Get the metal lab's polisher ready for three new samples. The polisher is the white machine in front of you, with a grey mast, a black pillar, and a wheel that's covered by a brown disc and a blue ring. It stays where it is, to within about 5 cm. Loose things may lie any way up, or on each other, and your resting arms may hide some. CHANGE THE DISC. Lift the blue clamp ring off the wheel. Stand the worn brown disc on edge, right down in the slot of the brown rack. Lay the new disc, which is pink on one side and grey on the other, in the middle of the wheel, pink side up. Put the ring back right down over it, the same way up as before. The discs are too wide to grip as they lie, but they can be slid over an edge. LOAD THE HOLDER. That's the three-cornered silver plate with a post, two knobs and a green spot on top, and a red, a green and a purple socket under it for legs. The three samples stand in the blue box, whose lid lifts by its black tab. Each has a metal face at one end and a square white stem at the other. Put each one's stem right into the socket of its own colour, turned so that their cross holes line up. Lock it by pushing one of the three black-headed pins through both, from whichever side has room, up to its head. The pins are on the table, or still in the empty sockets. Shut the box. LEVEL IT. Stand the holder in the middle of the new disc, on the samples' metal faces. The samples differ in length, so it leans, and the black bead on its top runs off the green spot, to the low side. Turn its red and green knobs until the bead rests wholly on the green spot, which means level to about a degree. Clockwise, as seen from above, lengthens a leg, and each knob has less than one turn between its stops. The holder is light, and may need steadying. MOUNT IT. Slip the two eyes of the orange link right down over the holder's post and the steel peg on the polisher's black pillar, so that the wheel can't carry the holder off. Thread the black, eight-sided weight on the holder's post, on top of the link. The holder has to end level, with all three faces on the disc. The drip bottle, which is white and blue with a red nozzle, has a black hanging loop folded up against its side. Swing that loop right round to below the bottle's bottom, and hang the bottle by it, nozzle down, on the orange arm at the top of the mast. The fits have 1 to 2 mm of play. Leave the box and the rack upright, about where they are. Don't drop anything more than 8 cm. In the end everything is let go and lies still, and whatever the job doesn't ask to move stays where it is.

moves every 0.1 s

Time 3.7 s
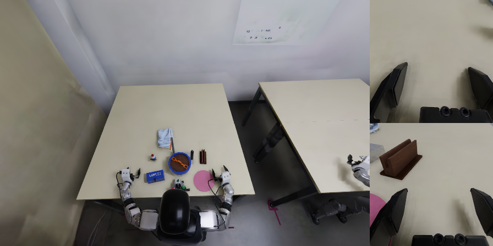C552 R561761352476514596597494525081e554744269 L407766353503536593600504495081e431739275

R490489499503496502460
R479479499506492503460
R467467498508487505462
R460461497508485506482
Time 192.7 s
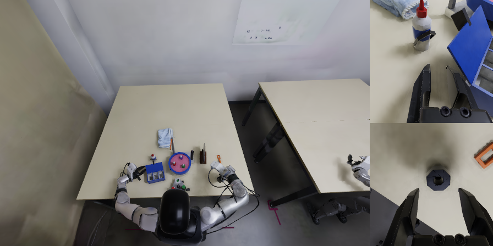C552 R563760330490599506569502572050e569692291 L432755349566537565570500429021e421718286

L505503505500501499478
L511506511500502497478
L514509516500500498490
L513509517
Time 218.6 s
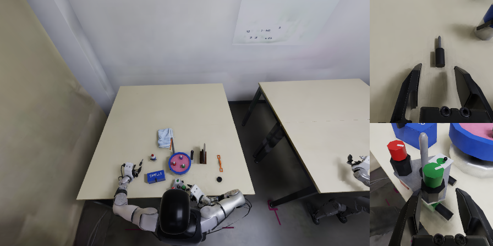C552 R502756315426536557561500579043e569711292 L415763356523550584596501473043e419716283

R509488484499497502500 L540459483514525503500
R503492488499497502500 L550459481517532505500
R500495492 L552460478517535505500
R499496493 L553465472516536505500
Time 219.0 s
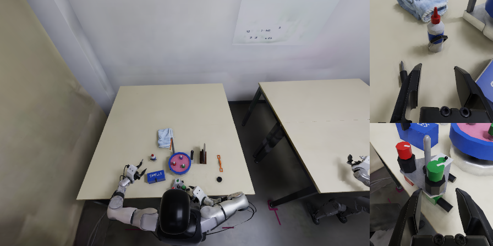C552 R505753312425536556560501580043e572707288 L432749348552537577579514440043e416708278

R501496493 L553469467515536506500
R501497494 L552475459514537505500
R499498495 L552479454513538504500
R498499496 L548486448510537502500
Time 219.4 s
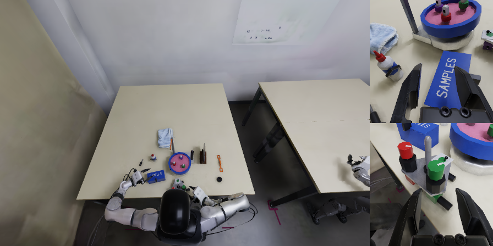C552 R506752311425535556560501580043e572706287 L449742334579531553545528416043e416705276

R499499496 L546490445508537501500
R499499496 L543499446503532497500
R498499496 L542506449498527494500
R498499496 L540515458490518491500
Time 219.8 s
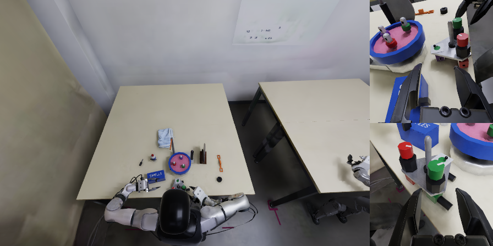C552 R506752311425535556560501580043e572706287 L462741319593528525516531406043e416705276

R498499496 L538521465484512489500
R498500497 L532525479481504490500e503529500
R499500497 L527525487480500491500e504529500
R499500497 L519518497485497494500
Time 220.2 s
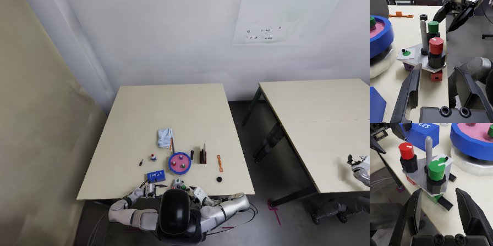C552 R506752311425535555560501580043e572706287 L475750309598519512511507401043e417715276

R499500497 L513511501489497497500
R499500497 L506507502492497498500
R499500497 L504504501495498498500
R499500497 L505502501496498498500
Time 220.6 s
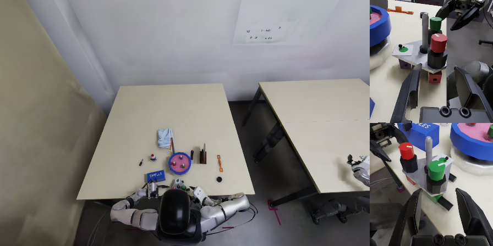C552 R506752311425535555560501580043e572706287 L477753310597518513513499401043e418718276

R499500497 L505504501495498498500
R499500497 L504502500496498498500
R499500498 L503499500498499498500
hold
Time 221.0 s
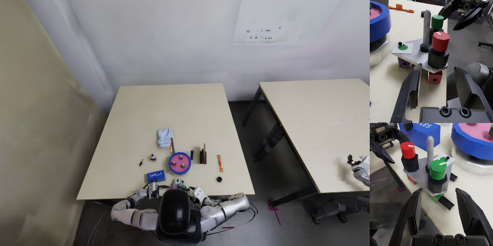C552 R505752310424535555559501581043e572706287 L478754310597518514515496401043e418718277

hold
hold
L501499500
hold
hold
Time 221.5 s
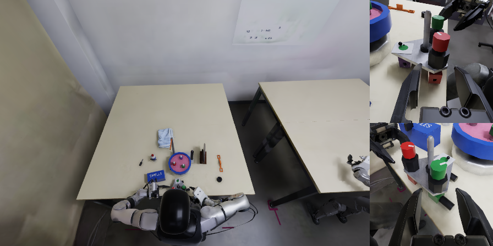C552 R505752310424535555559501581043e572706287 L478754310597518514515496401043e418718277

hold
L507500500500499500500
L513500501500498501500
L512500500
L511501499
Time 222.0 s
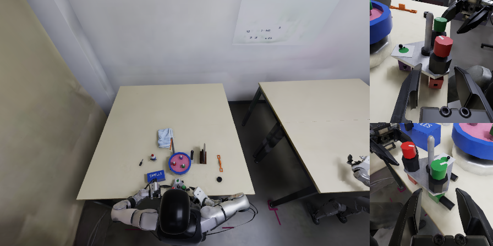C552 R505752310424535555559502581043e572706287 L481754311597519517518495402043e418719277

L511501500501500501500
L512501500
L510500500501500501500
L509501500
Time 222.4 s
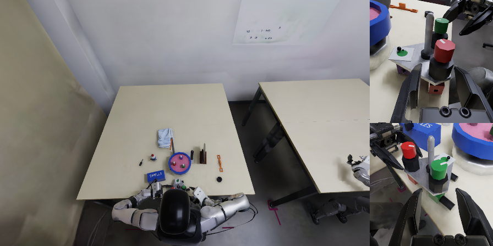C552 R505752310424535555559502581043e572706287 L484755311596520518519496402043e419719278

L509501500
L510501500
L508500499
L505499499
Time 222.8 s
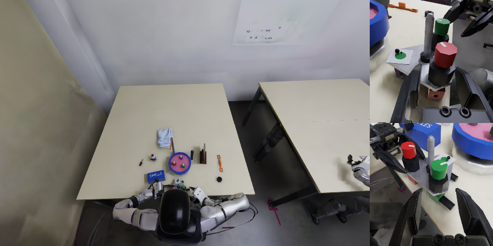C552 R505752310424535555559502581043e572706287 L486755312596520518520496402043e419720278

L503499499
L503499499
L502499499
L502499499
L502498499
L502499499
L502499499
L502499499
L502499499
L502499499
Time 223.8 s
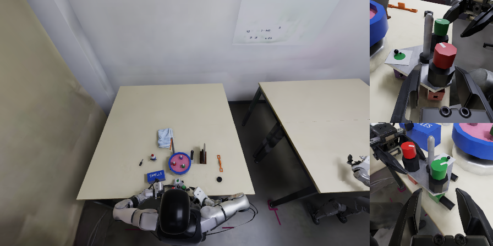C552 R505752310424535555559502581043e572706287 L486755311596520518519496402043e419721278

L501499499
hold
hold
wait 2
R512503507497502500486 L501499500500500500460
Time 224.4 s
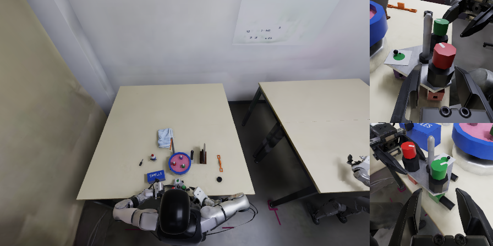C552 R505752310424535555559502581043e572706287 L486755311596520518519496402043e419721278

R525506514494504500486 L501499500500500500460
R537508524494504499491 L500499500500500500471
R540506528495501499500 L500500500500500500471
R535504529499495498500 L500500500500500500471
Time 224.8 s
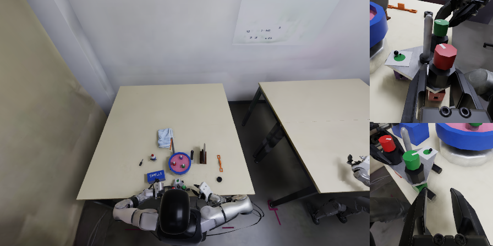C552 R515753317424538552558506581029e573701284 L487755311596520518519496402029e419721278

R531502529501490497500
R517503521503480495500
R507502515506474493500
R494506505505468491500
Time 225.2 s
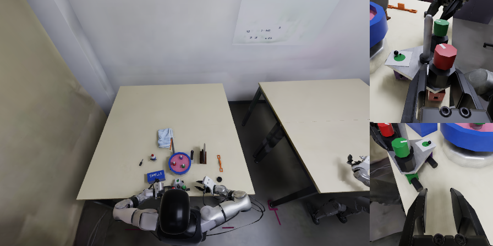C552 R519755321414541530534502594029e572700288 L487755311596520518519496402029e419721278

R489510499504466490500
R487514495501468489500
R488515493501471490500
R492511497501480492500e491507513
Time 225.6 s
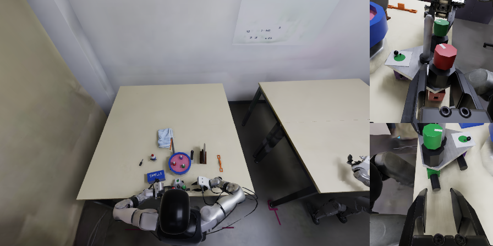C552 R513760315413549494494502600029e567703296 L487755311596520518519496402029e419721278

R495507501501486494500e494506508
R499502506502493496500
R498500508503496498500
R499499508503498498500
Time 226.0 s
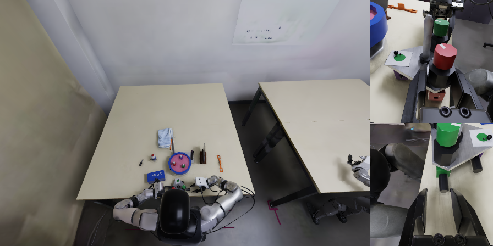C552 R512762314416552484483504599029e566705298 L487755311596520518519496402029e419721278

R498499508503498498500
R500499508
R500498508
R501497510
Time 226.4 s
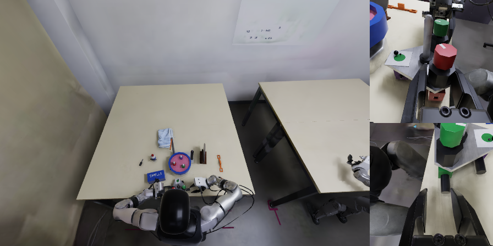C552 R511762313418554481480504598029e565705298 L487755311596520518519496402029e419721278

R501497510
R501497510
R500497510
R500497510
R500497510
R501497510
R501497510
R500497508
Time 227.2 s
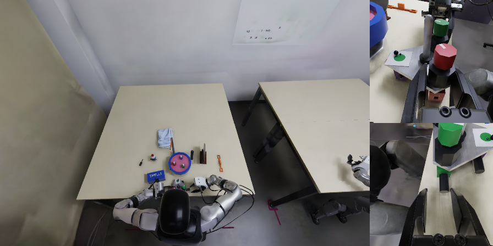C552 R511762314418554482480503598029e565705298 L487755311596520518519496402029e419721278

R500497507
R500497507
R500497507
R500497507
R500498506
R501498505
R501498505
R500498504
R500498504
R500498504
R500498504
R501498505
R500499504
R500499503
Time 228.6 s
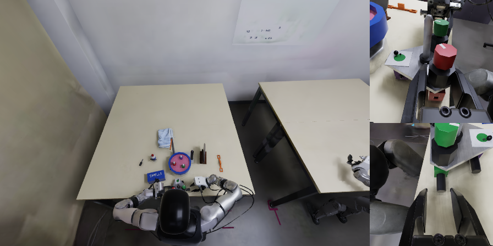C552 R511762315418555483480502598029e565705299 L487755311596520518519496402029e419721278

R500498503
R500498503
R498503504502501500500
R495507505504501500500
R493510503504501500500
R493508501
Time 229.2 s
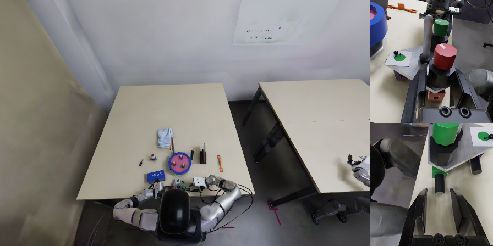C552 R510764315418555484481500598029e564706299 L487755311596520518519496402029e419721278

R493507501
R495504502
R496505502
R496505502
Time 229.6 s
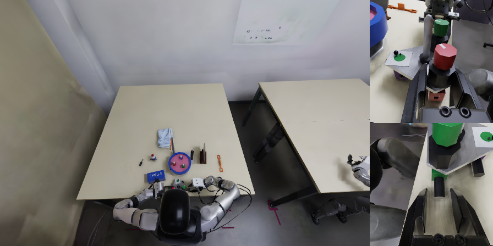C552 R507766315418555485481499598029e563708300 L487755311596520518519496402029e419721278

R494506501
R496505501
R498503501
hold
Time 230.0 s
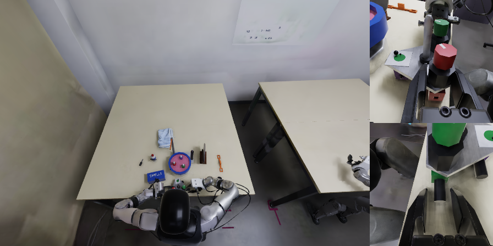C552 R506767315418555485481499598029e563709301 L487755311596520518519496402029e419721278

hold
hold
R500500501500500500472
R500500501500500500472
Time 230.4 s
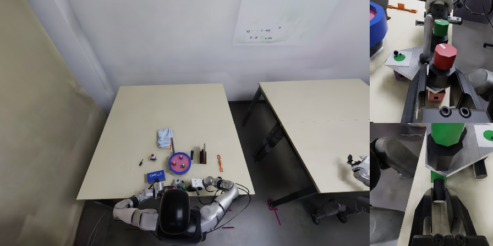C552 R506767315418555485481499598015e563709301 L487755311596520518519496402029e419721278

R500500501500500500485
R500500501500500500488
R500500500500500500488
R500500500500500500488
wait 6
R504500501
R508500502
R512500503
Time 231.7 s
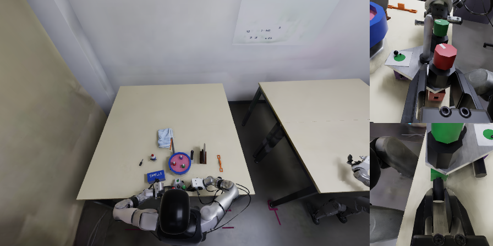C552 R507767315418555485480498598014e563709301 L487755311596520518519496402029e419721278

R515500504
R511500503
R510500503
R510500502
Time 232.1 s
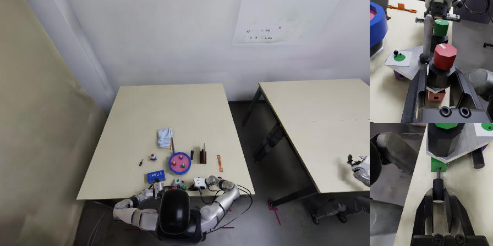C552 R511767316418555484480498598014e564709300 L487755311596520518519496402029e419721278

R511500503
R508500503
R508500503
R509500503
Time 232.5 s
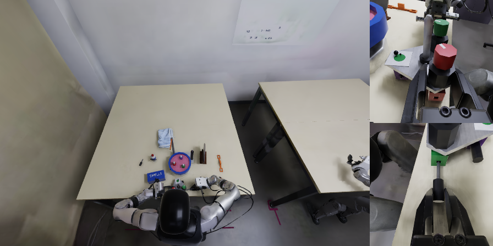C552 R513767316418555484480498598014e564709299 L487755311596520518519496402029e419721278

R510500503
R507500502
R505500502
R503500501
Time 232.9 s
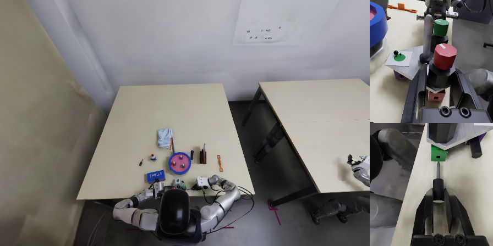C552 R515767317418555484480498598014e564710299 L487755311596520518519496402029e419721278

R502500501
R502500501
R502500501
hold
R502500501
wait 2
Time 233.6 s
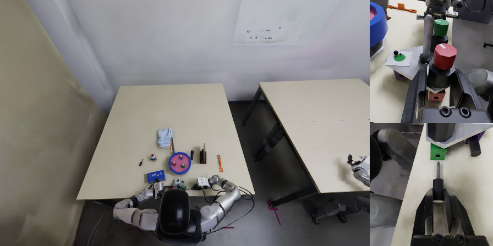C552 R515767317418555485481498598014e565710299 L487755311596520518519496402029e419721278

hold
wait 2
R508493500501501501490
R515485501502502503490
R533477505508506506490
